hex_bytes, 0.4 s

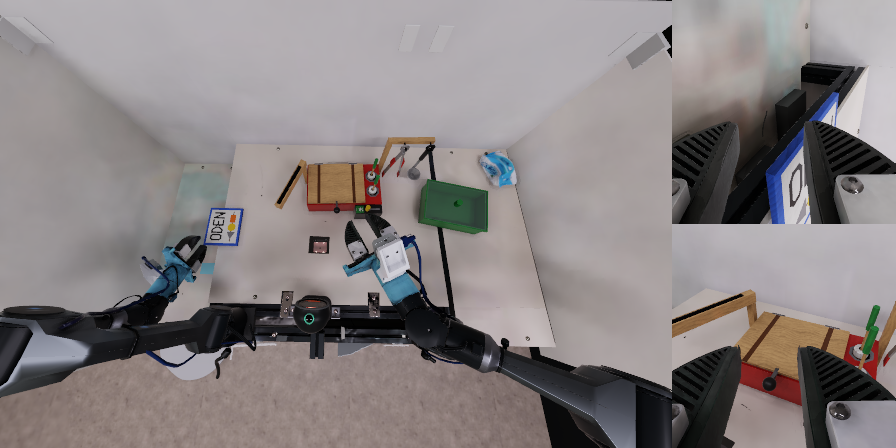R 65 463 138, -40 28 88, 91 -1 41, 35. L -462 688 129, 9 50 86, 6 -87 49, 40. Camera 691, 1 96 28, 100 -1 0

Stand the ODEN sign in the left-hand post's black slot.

800800800800800800A196C484A87880080080093F
